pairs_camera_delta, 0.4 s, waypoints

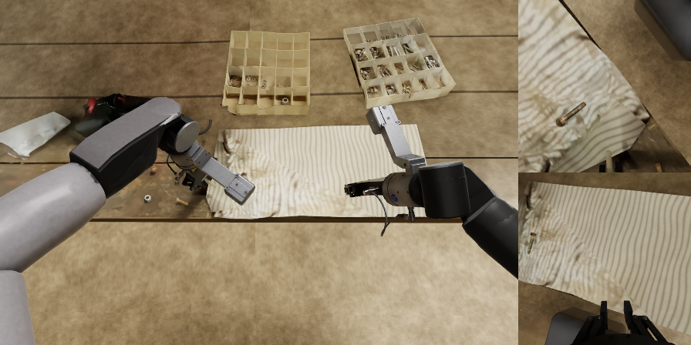R 196 30 820, -26 5 96, 96 -13 26, 20. L -121 18 920, 11 35 93, -59 77 -22, 11. Camera 858, -2 -46 -89

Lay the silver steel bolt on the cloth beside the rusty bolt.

R: position x=+0 y=+0 z=+0 grip=-1 | L: position x=+61 y=-7 z=-1 rotation rx=+3.5 ry=+9.5 rz=+24.2 grip=-7
